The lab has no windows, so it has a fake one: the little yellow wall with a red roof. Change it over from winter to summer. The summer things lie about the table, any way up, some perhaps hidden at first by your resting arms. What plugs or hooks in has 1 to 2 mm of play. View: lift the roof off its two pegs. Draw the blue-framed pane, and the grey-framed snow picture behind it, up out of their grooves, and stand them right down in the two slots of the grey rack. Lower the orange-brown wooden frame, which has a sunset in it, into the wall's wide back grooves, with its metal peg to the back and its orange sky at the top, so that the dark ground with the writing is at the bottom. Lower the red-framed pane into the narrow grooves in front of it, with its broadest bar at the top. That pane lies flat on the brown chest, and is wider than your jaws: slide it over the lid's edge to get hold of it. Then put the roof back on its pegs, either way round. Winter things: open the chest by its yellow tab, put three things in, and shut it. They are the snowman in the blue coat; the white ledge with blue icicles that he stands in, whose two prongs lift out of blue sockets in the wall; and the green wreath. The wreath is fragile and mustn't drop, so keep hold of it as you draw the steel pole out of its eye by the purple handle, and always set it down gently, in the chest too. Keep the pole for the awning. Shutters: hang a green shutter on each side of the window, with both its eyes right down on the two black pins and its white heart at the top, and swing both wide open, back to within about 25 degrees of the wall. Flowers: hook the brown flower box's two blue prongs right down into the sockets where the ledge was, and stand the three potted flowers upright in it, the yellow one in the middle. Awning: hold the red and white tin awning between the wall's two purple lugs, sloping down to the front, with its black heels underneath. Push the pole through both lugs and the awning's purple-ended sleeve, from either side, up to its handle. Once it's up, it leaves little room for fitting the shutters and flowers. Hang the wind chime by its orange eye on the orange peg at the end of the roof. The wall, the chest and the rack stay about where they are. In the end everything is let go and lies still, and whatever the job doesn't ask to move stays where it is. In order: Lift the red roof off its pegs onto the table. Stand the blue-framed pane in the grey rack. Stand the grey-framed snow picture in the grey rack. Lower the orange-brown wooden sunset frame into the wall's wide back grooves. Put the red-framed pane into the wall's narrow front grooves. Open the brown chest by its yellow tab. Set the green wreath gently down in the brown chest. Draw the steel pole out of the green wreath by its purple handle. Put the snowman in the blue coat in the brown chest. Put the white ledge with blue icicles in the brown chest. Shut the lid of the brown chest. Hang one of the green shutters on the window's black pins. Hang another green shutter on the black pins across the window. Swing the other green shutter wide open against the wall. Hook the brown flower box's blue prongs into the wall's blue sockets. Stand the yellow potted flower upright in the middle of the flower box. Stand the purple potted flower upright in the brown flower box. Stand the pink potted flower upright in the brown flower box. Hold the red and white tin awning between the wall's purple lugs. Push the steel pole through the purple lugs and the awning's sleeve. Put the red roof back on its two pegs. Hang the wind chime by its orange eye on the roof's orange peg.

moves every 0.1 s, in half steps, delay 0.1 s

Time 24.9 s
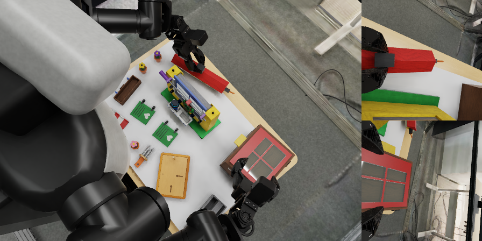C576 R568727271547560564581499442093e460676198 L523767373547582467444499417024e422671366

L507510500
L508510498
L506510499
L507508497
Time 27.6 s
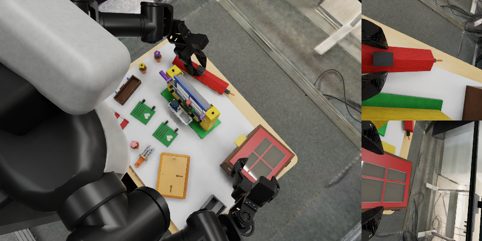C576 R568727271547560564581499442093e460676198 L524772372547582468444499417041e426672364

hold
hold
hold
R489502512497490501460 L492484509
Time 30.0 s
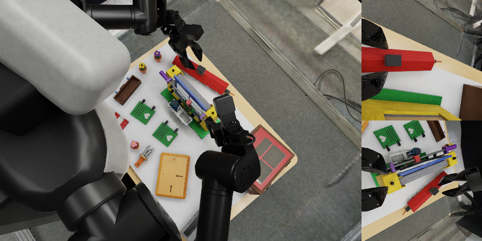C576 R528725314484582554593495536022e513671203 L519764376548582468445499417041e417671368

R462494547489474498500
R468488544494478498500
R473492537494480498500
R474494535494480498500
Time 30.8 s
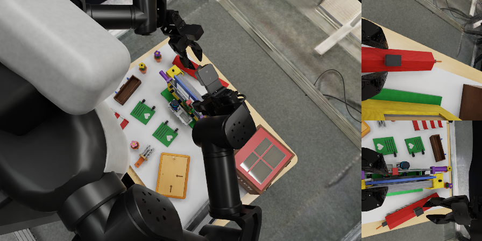C576 R517723326472587540581499559022e525669221 L519764376548582468445499417041e417671368

R491498513498492499500
R490496515498492499500
R491498513497494501500
R493496514498494499500
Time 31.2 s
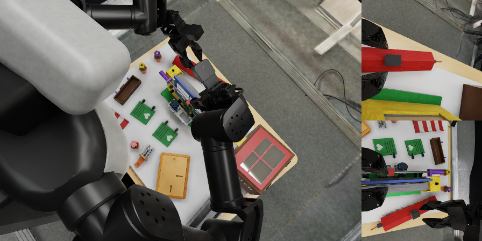C576 R515723328470588537578500563022e526669224 L519764376548582468445499417041e417671368

R494496513498494499500
R492498512498494499500
R496498507
R498498503
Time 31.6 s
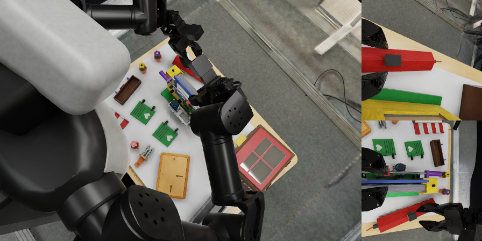C576 R513723330469588535575500566022e527668227 L519764376548582468445499417041e417671368

hold
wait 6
R496518509
R492534516
R488538514
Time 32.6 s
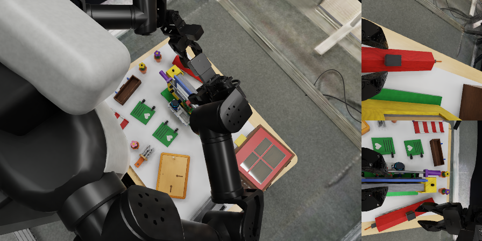C576 R513725333470588536575499566022e527669229 L519764376548582468445499417041e417671368

R486536507
R488530504
R489524502
R492520502
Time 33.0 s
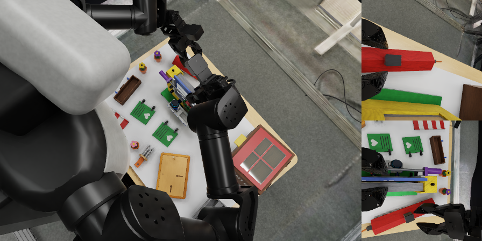C576 R511730334470588536575499566022e525671231 L519764376548582468445499417041e417671368

R492518502
R493514500
R493514500
R492516502
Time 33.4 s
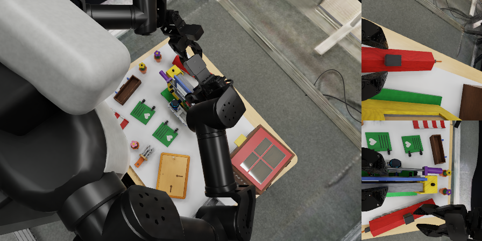C576 R511732335470588536575499566022e524671232 L519764376548582468445499417041e417671368

R492516502
R494512498500500500493
R497508498500500500493
R495506497499500502495
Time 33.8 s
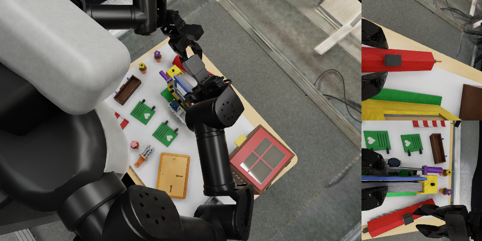C576 R510734336470588536575499566017e523672232 L519764376548582468445499417041e417671368

R498504496
R497504498
R497504498
R497502498
R497502498500500500484
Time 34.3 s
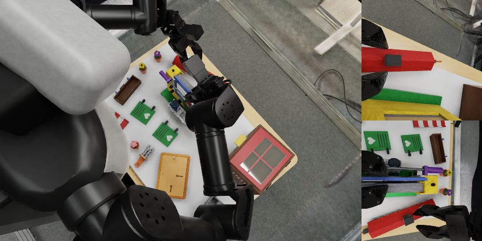C576 R510734336470588535575500566016e523672232 L519764376548582468445499417041e417671368

R497502498500500500484
R497502498500500500491
R500502500500500500495
R500502500500500500495
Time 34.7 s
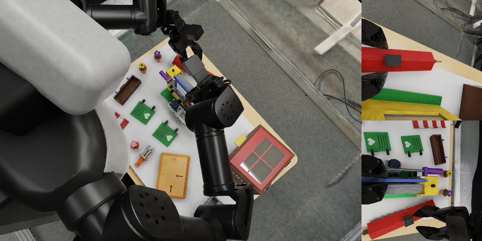C576 R509734336469588535575500566006e523672232 L519764376548582468445499417041e417671368

R500502500500500500495
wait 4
R500494500
R500484500
R500478500
R501474503
R502474501
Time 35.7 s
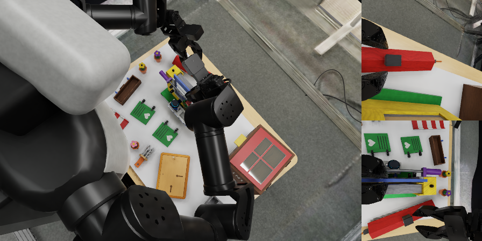C576 R509731335469589535575500566006e524671232 L519764376548582468445499417041e417671368

R502472501
R502470501
R502466501
R502464501
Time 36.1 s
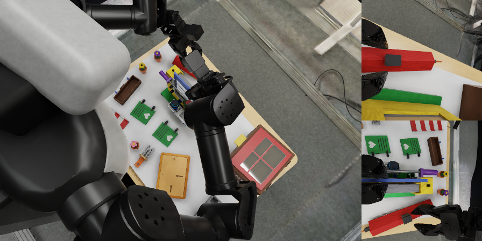C576 R509726335469589535575500566006e525670233 L519764376548582468445499417041e417671368

R502466501
R502466501
R502466501
R501464503
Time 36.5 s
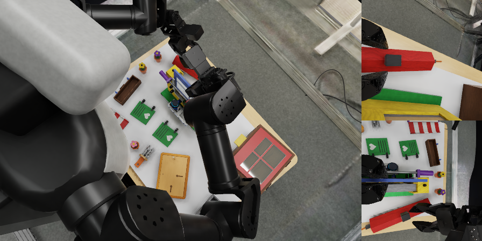C576 R509720335469588535575501566006e527668234 L519764376548582468445499417041e417671368

R502464501
R502460501
R502458501
R501454503
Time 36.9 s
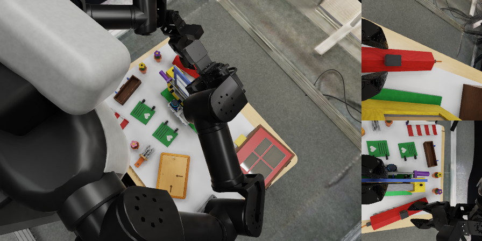C576 R509713335469588535575501566006e530666236 L519764376548582468445499417041e417671368

R502454501
R502452501
R502452501
R502450501
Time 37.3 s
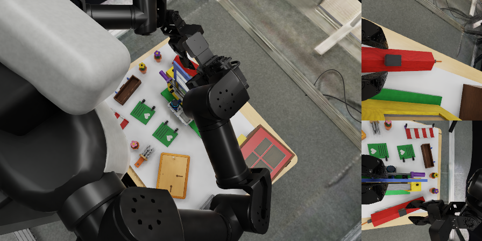C576 R509704335469588535575501566006e533663238 L519764376548582468445499417041e417671368

R500448500
R502462487501492498495
R505476474501486498495
R512492450500482500495
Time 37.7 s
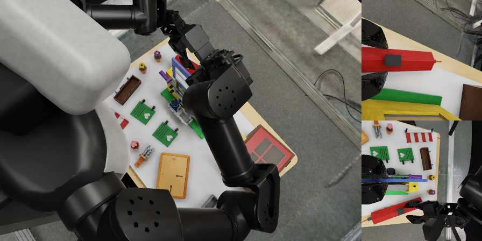C576 R509697333467589533572501570006e536659237 L519764376548582468445499417041e417671368

R514500435502476501495
R511508445499482502495
R508508445499482502495
R506506434500474500495
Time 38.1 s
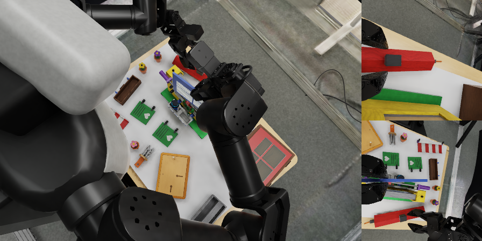C576 R511697322462588528559500581006e538656225 L519764376548582468445499417041e417671368

R513508434498478499495e511468433
R512508436499478502495e512460436
R515506431500474500495
R518508437498478499495
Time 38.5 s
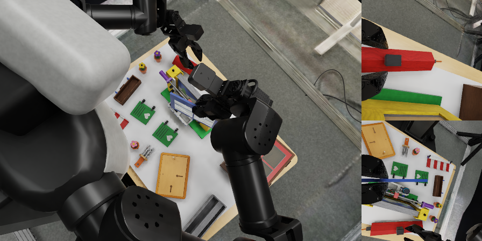C576 R513699308458588521542499591006e539651212 L519764376548582468445499417041e417671368

R512510436497478501495
R511510430499474502495
R513510434497478501495
R513512434497480501495
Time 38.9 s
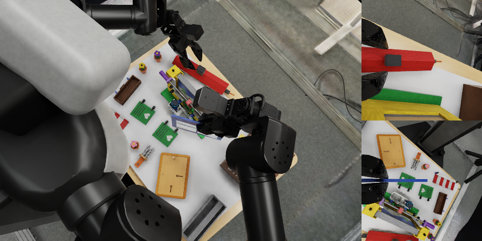C576 R515701295455588512525500597006e538644202 L519764376548582468445499417041e417671368

R511514430500476500495e497458457
R511516433497478501495e500460464
R513518434497478501495
R514518432498474499495
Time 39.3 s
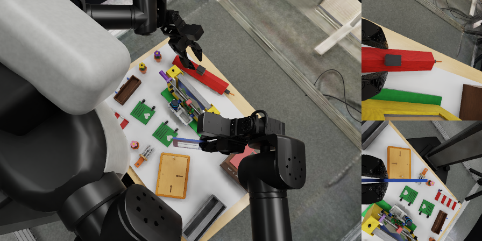C576 R517703282453588504506499600006e538638195 L519764376548582468445499417041e417671368

R513520434497478501495
R510524435497478501495
R511526430497476501495
R509528432497478501495
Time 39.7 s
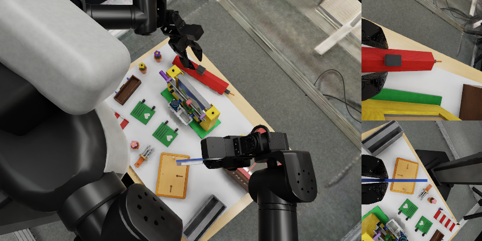C576 R519708269454589495487499599006e536635191 L519764376548582468445499417041e417671368

R508530433497478501495
R509532432497476501495
R509534432497476501495
R509534432497478501495
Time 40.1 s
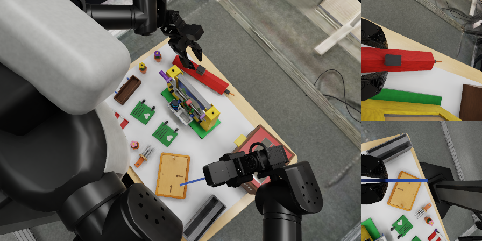C576 R522714256457589486469499595006e535633188 L519764376548582468445499417041e417671368

R508534431498478503495
R508534433498476503495
R508536433497476501495
R507536435497476501495
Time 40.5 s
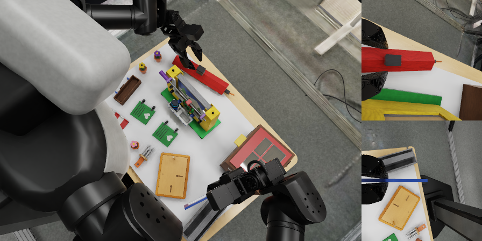C576 R524721242460589478452500588006e535633188 L519764376548582468445499417041e417671368

R504534436499478502495
R506534437499478502495e501496498
R507530440499478502495
R512524450498482499495
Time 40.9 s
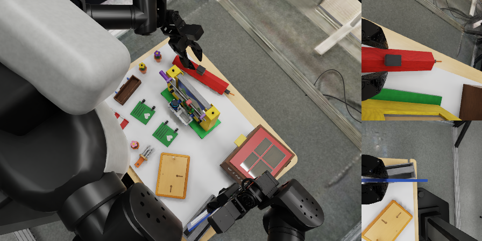C576 R525729229464588470437500577006e534634187 L519764376548582468445499417041e417671368

R508518462500488500495
R501510477499494502495
R502508479500494500495
R502510479500492500495
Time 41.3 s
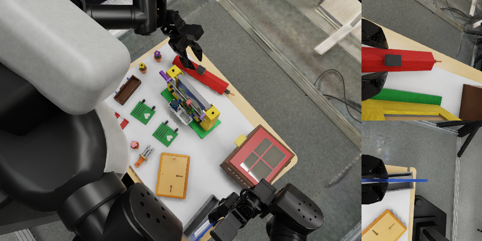C576 R527732224467589468431500572006e534634187 L519764376548582468445499417041e417671368

R502508479499494502495
R501508484500494500495
R500508486
R497504486499496502495
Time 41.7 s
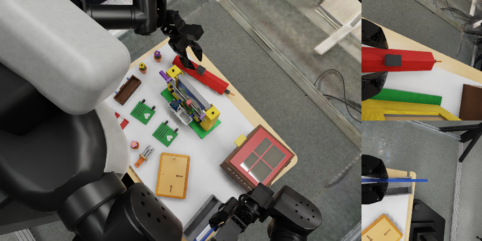C576 R527734220468589467428500569006e534635187 L519764376548582468445499417041e417671368

R500504486499494502495
R500506486
R498504492500498500495
R499502494
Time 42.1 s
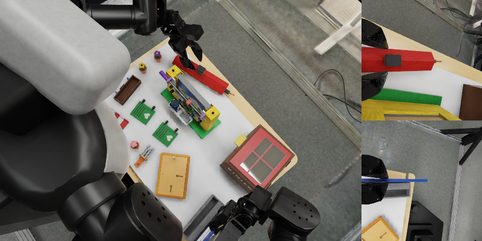C576 R528735218469589465426501567006e533635187 L519764376548582468445499417041e417671368

hold
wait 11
R499504502
R498510506
R498512506502500501495
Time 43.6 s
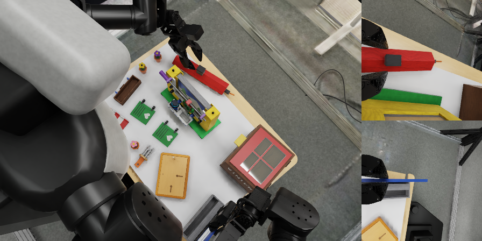C576 R527735218469589465426500567006e533635187 L519764376548582468445499417041e417671368

R499510504
R502510501
R501510503
R500506500
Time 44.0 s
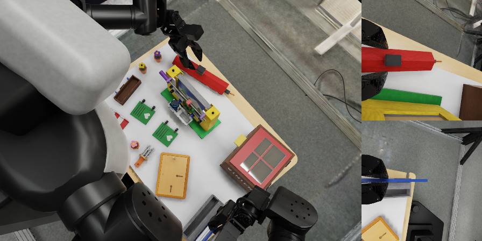C576 R527737219469589466426500567006e533636188 L519764376548582468445499417041e417671368

R500506500
R500506500
R502506501
R502506501
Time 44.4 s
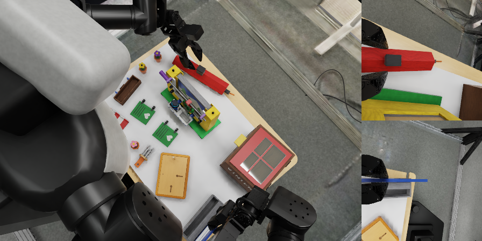C576 R527738218469589466426500567006e533637188 L519764376548582468445499417041e417671368

R502506501e507494504
R499506502e507494504
R504504501
R500500500
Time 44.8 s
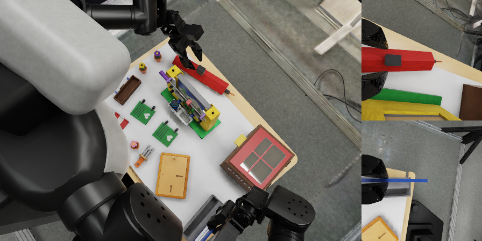C576 R526738218468588466426499567006e534636188 L519764376548582468445499417041e417671368

hold
hold
hold
hold
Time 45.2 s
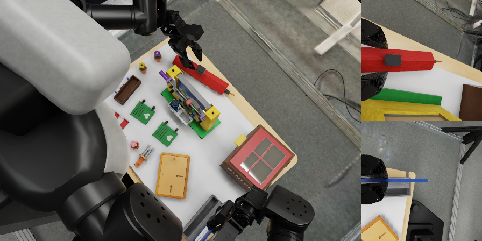C576 R526738219468589466426499567006e534636188 L519764376548582468445499417041e417671368

R503496499
R503490499
R502490501
R503496502
R502498504
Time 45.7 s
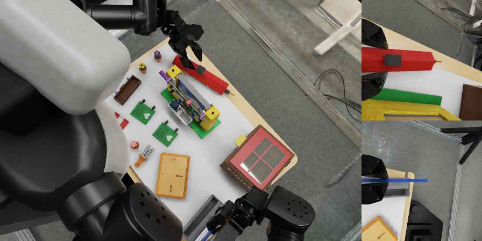C576 R526737218469588466426500567006e534635188 L519764376548582468445499417041e417671368

R502500504
R502500504
R502500504
R502500504
R502500504
R503498502
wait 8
R503502502
R507502504
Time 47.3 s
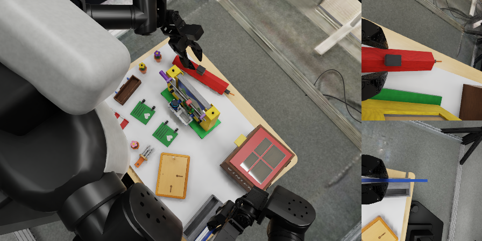C576 R527737218469589466426500567006e534635188 L519764376548582468445499417041e417671368

R505504503
R502506501
R500506500
R497506501
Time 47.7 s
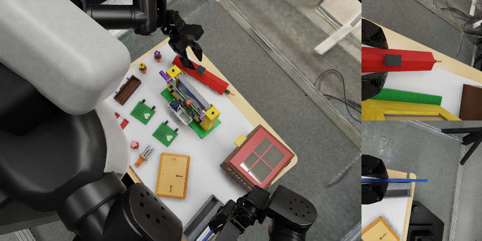C576 R527737219469589466426500567006e534636188 L519764376548582468445499417041e417671368

R497506501
R497506501
R498508499
R498508499
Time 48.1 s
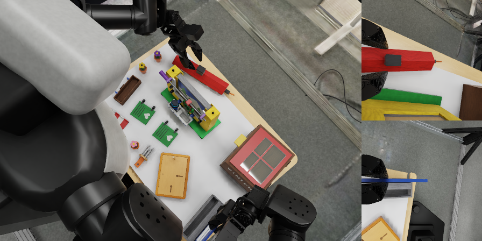C576 R528738219469589466426500567006e534636189 L519764376548582468445499417041e417671368

R496506499
R494506498
R494512498e506500509
R494518498e507502512
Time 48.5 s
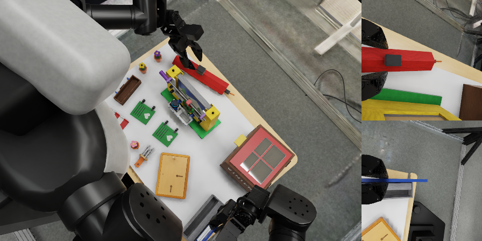C576 R527739219469589466426499567006e534636189 L519764376548582468445499417041e417671368

R500512500
R500500500
R500500500
hold
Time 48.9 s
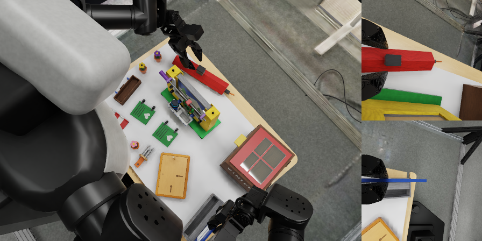C576 R527740219469589466426500567006e535636190 L519764376548582468445499417041e417671368

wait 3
R498502499
R498504499
R498506499
R498506499
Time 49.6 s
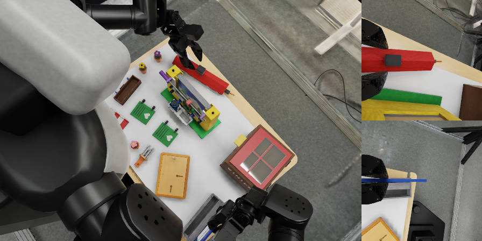C576 R527740219469589466426499567006e535636190 L519764376548582468445499417041e417671368

R498510499
R498514499
R498516499
R498516499
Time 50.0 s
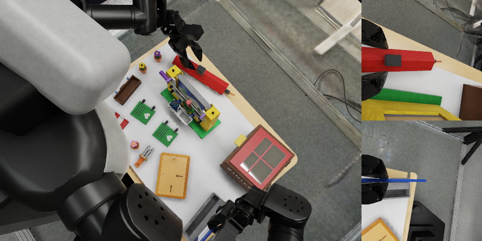C576 R527742218469589466426499567006e535637190 L519764376548582468445499417041e417671368

R499514502
R499516502
R498518499
R497516498e506500509
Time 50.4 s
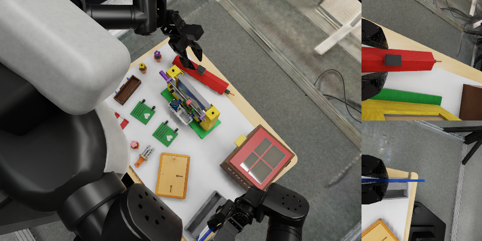C576 R527745219469589466426499567006e535638191 L519764376548582468445499417041e417671368

R498514499e506500509
R500500500
R500500500
hold
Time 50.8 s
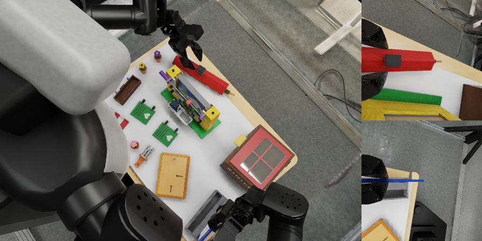C576 R528745219469589466426500567006e536638191 L519764376548582468445499417041e417671368

hold
hold
R499492497
R499484497
R500480500
